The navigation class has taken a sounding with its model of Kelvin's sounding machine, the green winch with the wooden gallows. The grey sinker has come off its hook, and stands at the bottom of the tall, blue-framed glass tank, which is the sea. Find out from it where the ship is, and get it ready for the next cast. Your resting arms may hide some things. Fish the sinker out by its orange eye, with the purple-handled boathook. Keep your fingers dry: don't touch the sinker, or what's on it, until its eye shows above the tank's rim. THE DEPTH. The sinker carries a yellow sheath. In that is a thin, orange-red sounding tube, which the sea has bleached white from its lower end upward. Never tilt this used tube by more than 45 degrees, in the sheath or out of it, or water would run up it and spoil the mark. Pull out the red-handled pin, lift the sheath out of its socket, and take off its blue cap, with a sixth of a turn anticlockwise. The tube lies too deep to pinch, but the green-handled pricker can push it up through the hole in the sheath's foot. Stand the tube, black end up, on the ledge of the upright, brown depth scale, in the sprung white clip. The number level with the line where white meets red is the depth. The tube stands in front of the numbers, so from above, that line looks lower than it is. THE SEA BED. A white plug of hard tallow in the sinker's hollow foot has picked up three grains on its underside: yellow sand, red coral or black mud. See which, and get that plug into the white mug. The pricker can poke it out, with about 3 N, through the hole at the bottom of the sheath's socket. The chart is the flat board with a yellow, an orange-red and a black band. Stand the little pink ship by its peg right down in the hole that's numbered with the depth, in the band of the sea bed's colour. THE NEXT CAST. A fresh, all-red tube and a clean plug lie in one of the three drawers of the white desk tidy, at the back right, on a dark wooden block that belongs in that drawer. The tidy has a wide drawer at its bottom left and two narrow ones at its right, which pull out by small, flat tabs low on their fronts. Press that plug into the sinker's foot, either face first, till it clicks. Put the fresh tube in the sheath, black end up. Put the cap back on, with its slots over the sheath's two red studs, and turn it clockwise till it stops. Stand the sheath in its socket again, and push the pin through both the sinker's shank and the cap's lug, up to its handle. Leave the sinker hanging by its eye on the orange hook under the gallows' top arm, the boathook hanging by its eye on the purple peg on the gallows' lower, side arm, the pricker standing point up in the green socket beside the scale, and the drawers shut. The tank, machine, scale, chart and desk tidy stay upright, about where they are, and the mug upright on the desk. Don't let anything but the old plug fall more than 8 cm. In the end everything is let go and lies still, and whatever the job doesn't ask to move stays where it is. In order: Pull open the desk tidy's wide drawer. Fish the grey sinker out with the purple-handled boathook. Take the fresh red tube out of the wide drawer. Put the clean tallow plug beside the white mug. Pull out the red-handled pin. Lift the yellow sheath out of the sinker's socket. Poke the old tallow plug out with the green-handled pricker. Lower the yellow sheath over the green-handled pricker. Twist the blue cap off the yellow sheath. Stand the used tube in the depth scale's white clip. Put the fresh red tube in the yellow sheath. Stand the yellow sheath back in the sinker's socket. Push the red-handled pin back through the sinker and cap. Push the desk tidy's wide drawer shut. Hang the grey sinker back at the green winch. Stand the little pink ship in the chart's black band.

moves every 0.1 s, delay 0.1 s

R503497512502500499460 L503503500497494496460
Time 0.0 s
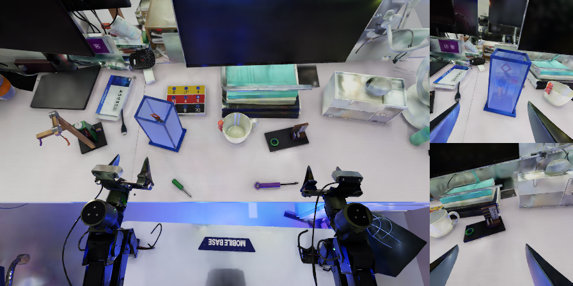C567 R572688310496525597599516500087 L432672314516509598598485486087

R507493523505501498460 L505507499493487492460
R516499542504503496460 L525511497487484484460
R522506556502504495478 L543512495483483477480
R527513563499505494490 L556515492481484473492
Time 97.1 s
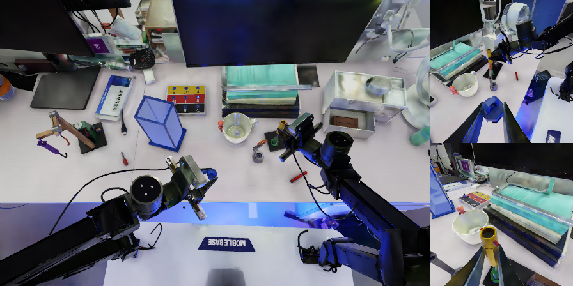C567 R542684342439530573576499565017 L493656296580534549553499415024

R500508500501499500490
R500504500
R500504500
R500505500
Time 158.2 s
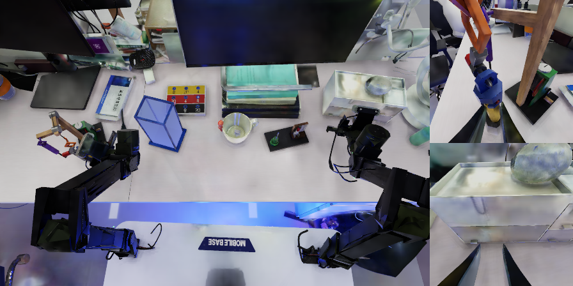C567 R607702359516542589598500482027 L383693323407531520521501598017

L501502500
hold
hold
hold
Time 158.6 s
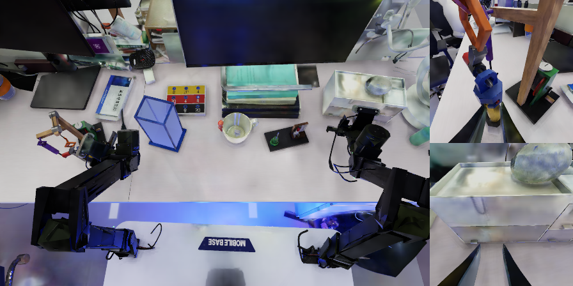C567 R607702359516542589598500482027 L383694323407531520522502598017

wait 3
L500501498498500500514
L500502497496500500512
L513497493495500501510
L527492490495501501500
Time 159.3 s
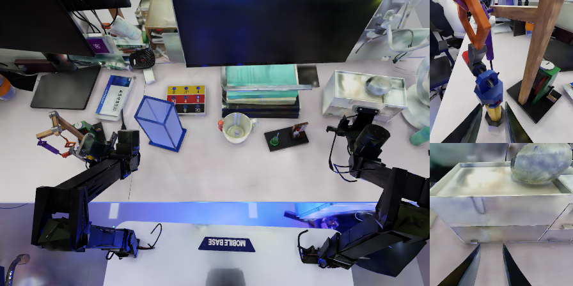C567 R607702359516542589598500482027 L385693323407531519522505597028

L531490492499500500500
L527492494504499499500
L515495496505498500500
L504498496
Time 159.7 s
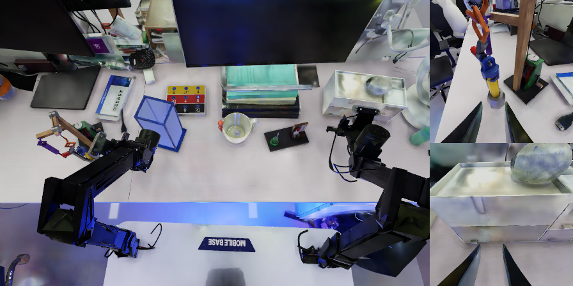C567 R607702359516542589598500482027 L395690322407532521523504597028

L499499497
L499499498
L499499498
hold
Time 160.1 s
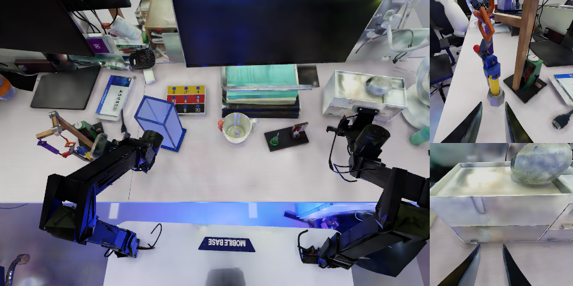C567 R607702359516542589598500482027 L395690321407531520522501598028

hold
hold
hold
L498499497504507498500
L495497494508515495500
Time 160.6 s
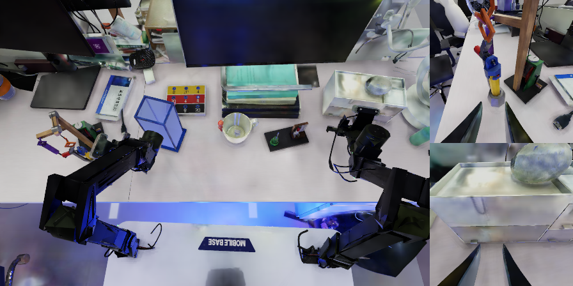C567 R607702359516542589598500482027 L394690319408531522524501597028

L490494490504529495500
L487495485497541496500
L484487492496549501500
L483482500499552505500
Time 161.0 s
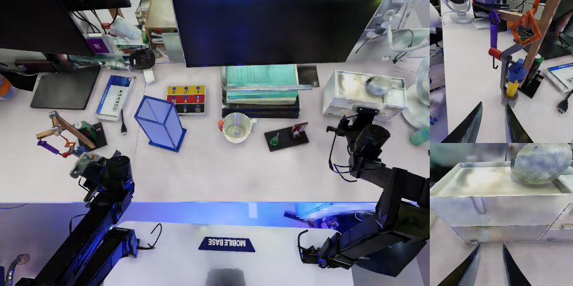C567 R607702359516542589598500482027 L388689311422536550551493585028

L480481502499550507500
L480482501499548507500
L480481509501544506500
L478477515504541507500
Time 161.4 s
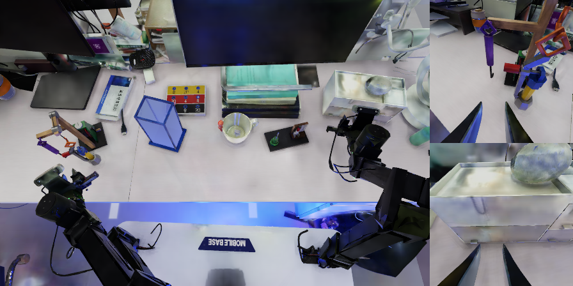C567 R607702359516542589598500482027 L375687307454539580585494552028

L478479517504533509500
L482483515503527509500
L492490517502518507500
L498494519503510505500
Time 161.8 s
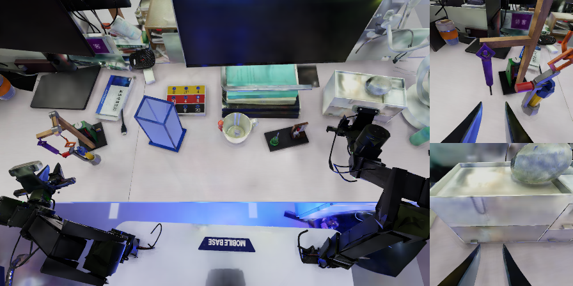C567 R607702359516542589598500482027 L365683312483538591598498519028

L503496520504506503500
L502496519503504502500
L502496512503503502500
L502495506503503502500
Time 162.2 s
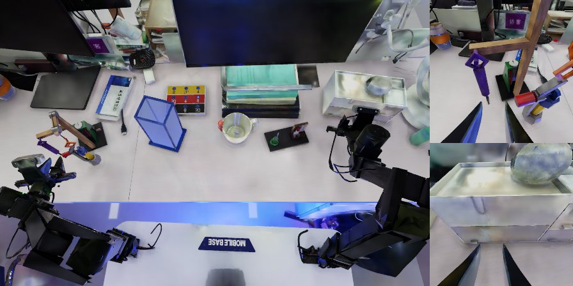C567 R607702359516542589598500482027 L366684318486537592599499515028

L502494504503503502500
L502494504503503501500
L502494503503503502500
L502493503503503502500
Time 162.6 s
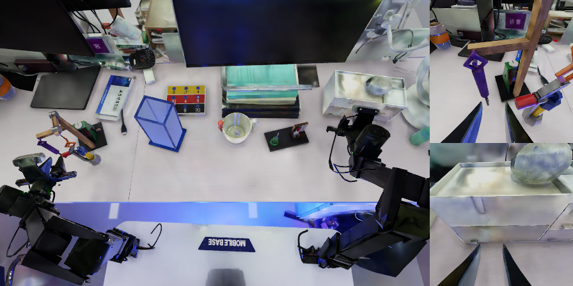C567 R607702359516542589598500482027 L366684318486537592599499515028

L503494503503503501500
L502496502
L501498501
hold
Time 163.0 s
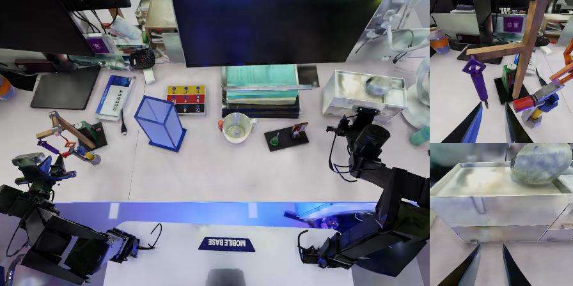C567 R607702359516542589598500482027 L366682319488534593599500513028

hold
hold
L503499502
L505499503
L505499503
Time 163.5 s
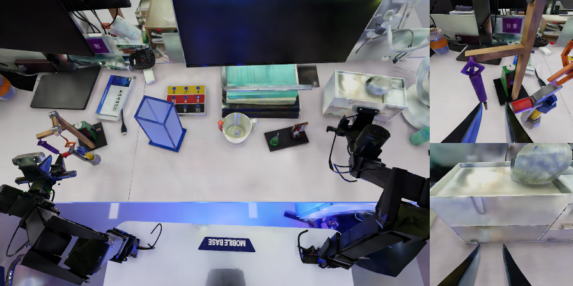C567 R607702359516542589598500482027 L367682319489534593599499512028

L503500502
L502501501
L502501501
hold
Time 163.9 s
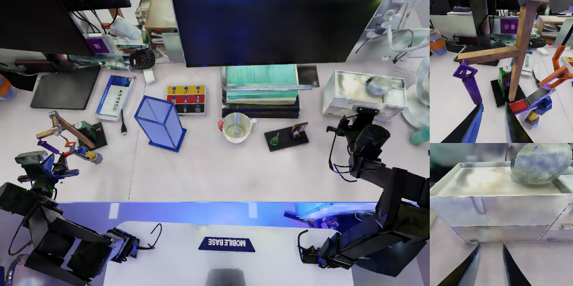C567 R607702359516542589598500482027 L369682320489534594599499512028

hold
L498501498
L497501497
L496501497
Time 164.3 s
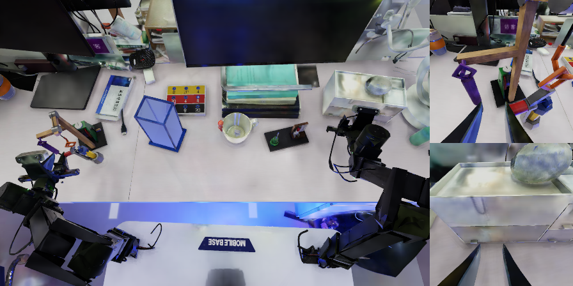C567 R607702359516542589598500482027 L369682320489534593599499512028

L496501497
L497499494
L498498491
L499498492
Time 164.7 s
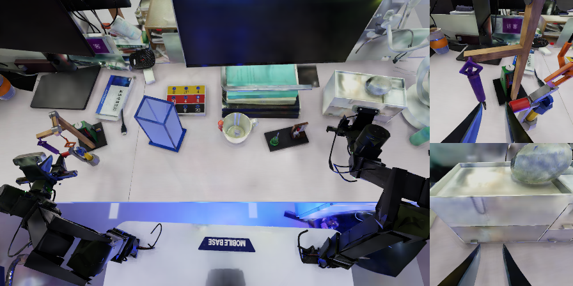C567 R607702359516542589598500482027 L367682319488534593599499513028

L500498493
L500497493
L500496493
L500496493
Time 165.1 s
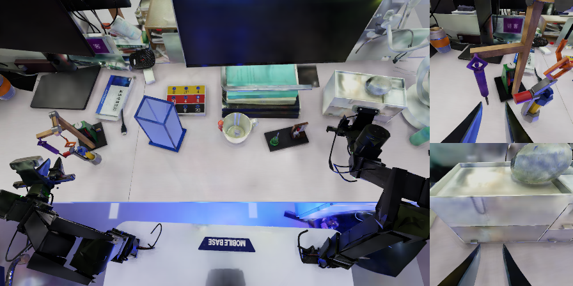C567 R607702359516542589598500482027 L366681315488534593599499513028

L500497495
L500498497
hold
hold
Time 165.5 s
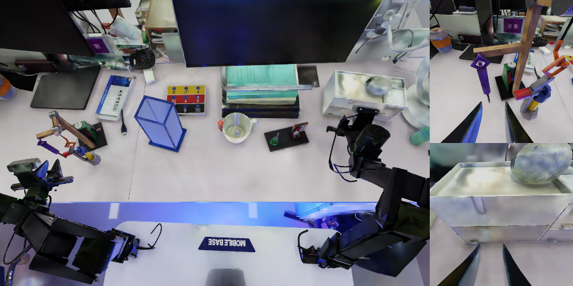C567 R607702359516542589598500482027 L366681314488534593599499513028

hold
hold
L506503489494499500500
L511506477489498500500
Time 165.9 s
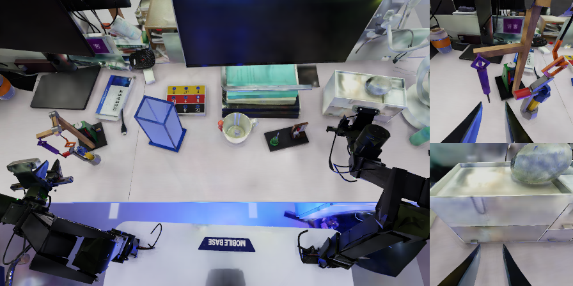C567 R607702359516542589598500482027 L367680314488535593599499513028

L520505476482496499500
L527503480478495499500
L541493489473493496500
L551487495469490493500
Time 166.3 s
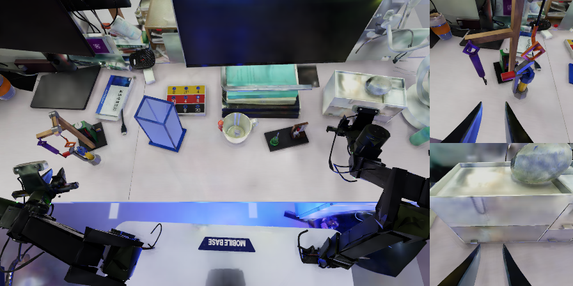C567 R607702359516542589598500482027 L375679307484553583599504517028

L556482498468488491500
L554482498468487491500
L548483504471486491500
L542483510475486492500
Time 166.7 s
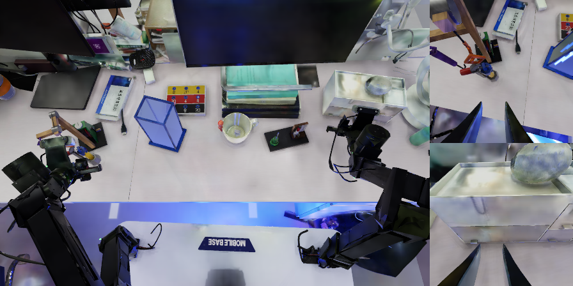C567 R607702359516542589598500482027 L397669309484581557598506520028

L525497523483479491500
L512510533489473491500
L501520542493470492500
L496520546495471493500
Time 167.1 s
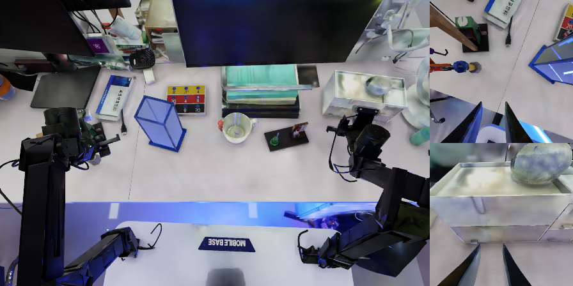C567 R607702359516542589598500482027 L408670322485593533590499543028

L493521549496471494500
L493521549496472494500
L494521548496472494500
L495521546495472494500
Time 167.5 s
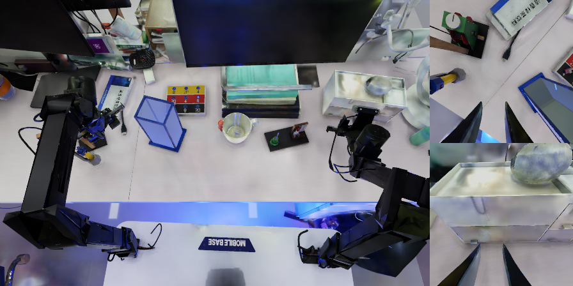C567 R607702359516542589598500482027 L407678339486596523574495567028

L496522545495472494500
L498522544495472494500
L504521538496486496500
L510519531497499499500
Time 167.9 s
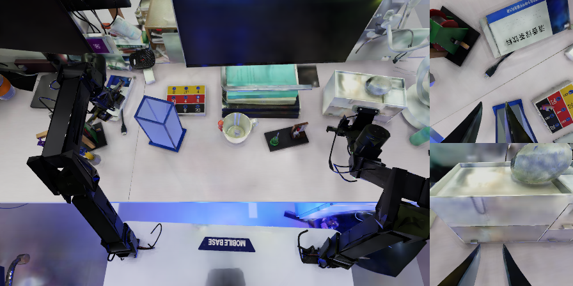C567 R607702359516542589598500482027 L407687361489598513547494588028

L516516526499514501500
L520516524500523503500
L522516524500528504500
L523516524501529504500
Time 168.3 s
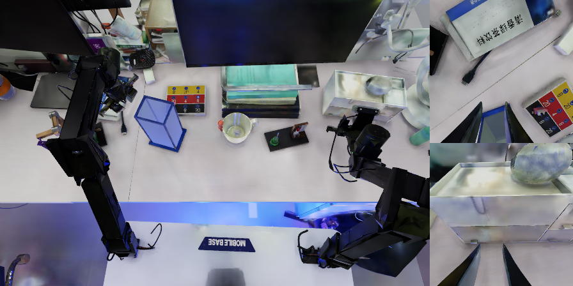C567 R607702359516542589598500482027 L415693370492598516567494574028

L523517523501529504500
L523517523501529504500
L522515522501529504500
L522513520501529505500
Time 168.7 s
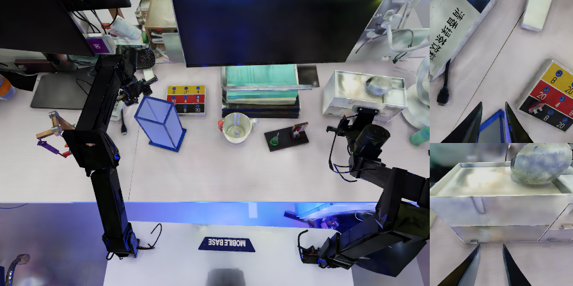C567 R607702359516542589598500482027 L424699378496598519587494549028

L522510514501527504500
L523508508502524504500
L519504503502520503500
L516502500501517503500
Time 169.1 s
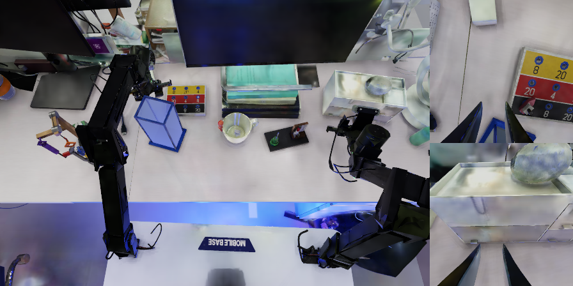C567 R607702359516542589598500482027 L434704382501598521599496516028

L507498499501510503500
L502497499501505502500
L498497500
L498496500
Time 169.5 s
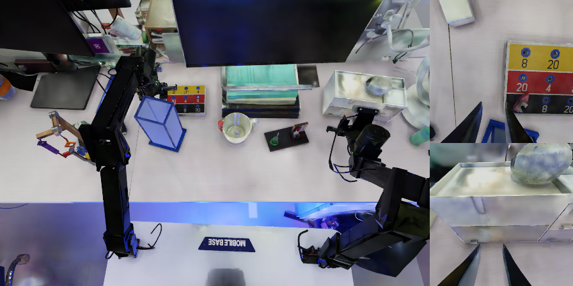C567 R607702359516542589598500482027 L437704382502598521600497507028

L498496500
L497497500
L498498500
L498499500
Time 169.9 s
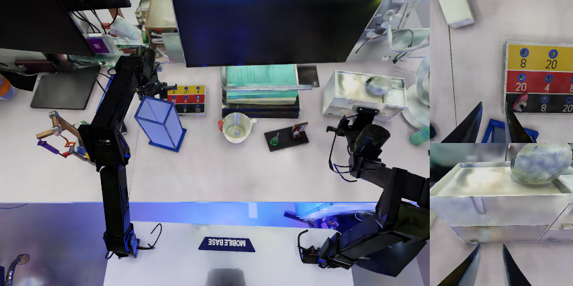C567 R607702359516542589598500482027 L437704382502598522600497506028

hold
hold
hold
hold
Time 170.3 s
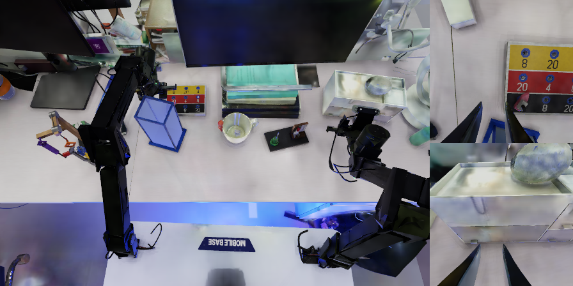C567 R607702359516542589598500482027 L436704382501598522600498507028

L506500499500508500500
L512500498500517501500
L519501497500525501500
L523502496500529501500
L521502496500526500500
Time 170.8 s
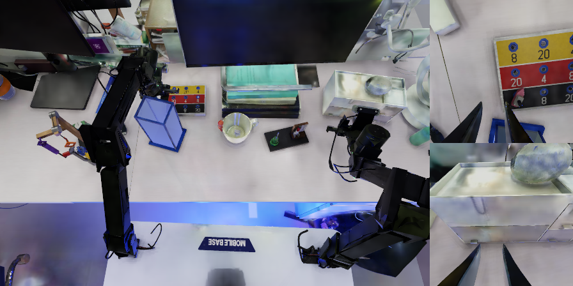C567 R607702359516542589598500482027 L440704381504598521599500486028

L517501497500522500500
L515501497501513500500
L516501497501505500500
L514504497
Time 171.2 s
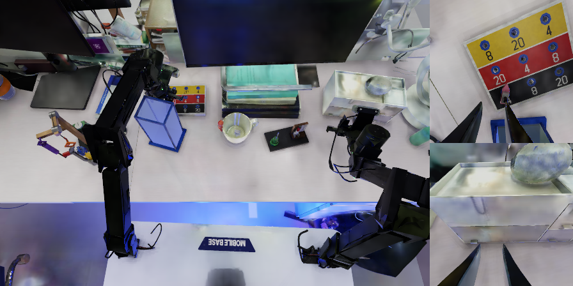C567 R607702359516542589598500482027 L446705379508598521593501463028

L510507498499500500500
L505510498
L503513498
L502516499
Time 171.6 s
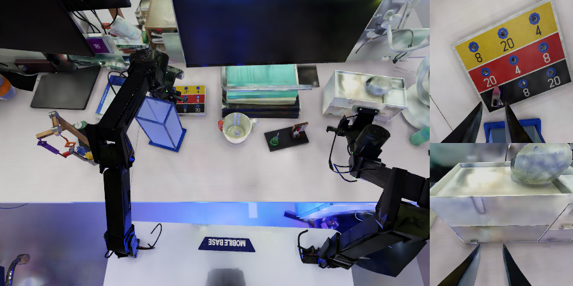C567 R607702359516542589598500482027 L449706378508598521593501462028

L502514501
L502513501
L502515500498500500500
L502511499498500500471
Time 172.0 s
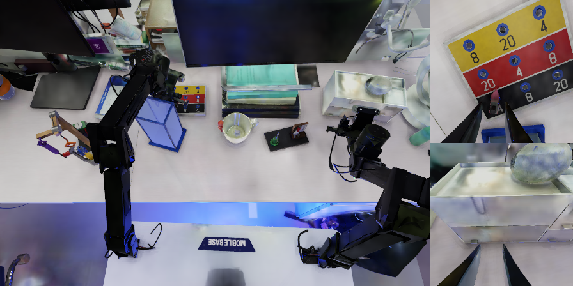C567 R607702359516542589598500482027 L449710379508598521593501462028

L502507499498500500471
L502504500499500500485
L502504499499500500489
L502504499499500499489
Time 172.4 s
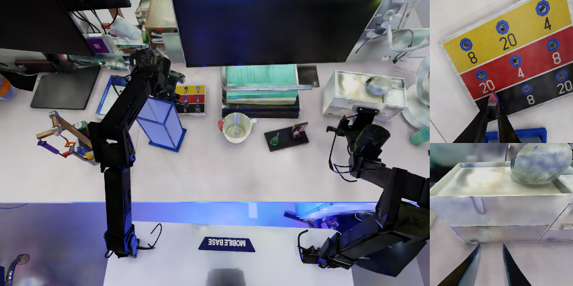C567 R607702359516542589598500482027 L449711379507598520593501463011

L502504499499500499489
L502504499
L502503499
L502503499
L502503499
L502503500
L501503500
L501502500
L501502500
L501502500
L501502499
L501502499
L501502500
L501502500
L501498499
L501493499
L501490499
L501486499
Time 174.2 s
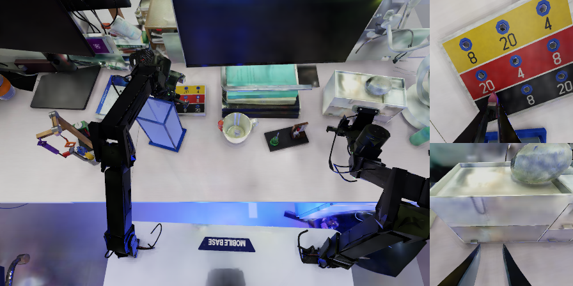C567 R607702359516542589598500482027 L449711379507598519593500463011

L506484501503498499490
L512484503505496499490
L518484505507495499490
L521484507509494498490
